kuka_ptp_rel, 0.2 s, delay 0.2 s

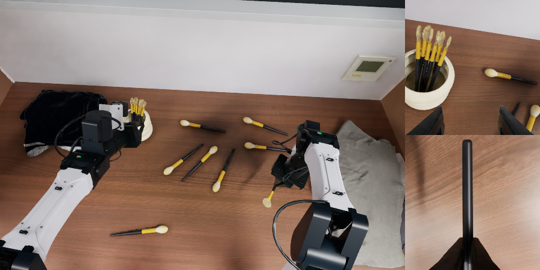R joints -12 111 90 -75 -9 18, 338 -291 106, -8 18 -98, -51 -85 -12, 6. L joints -8 90 64 -10 9 -15, 457 167 211, 78 -25 -57, -9 -95 30, 43. Camera 65 -45 903, 47 0 -88, 5 -100 2

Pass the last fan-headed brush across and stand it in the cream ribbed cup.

R: PTP_REL {A1 3.25, A2 2.45, A3 4.61, A4 -1.97, A5 -2.33, A6 8.69}
R: GRIP(0.0)
L: PTP_REL {A1 -1.52, A2 -3.11, A3 -5.15, A4 4.72, A5 0.02, A6 -4.11}
L: GRIP(57.1)
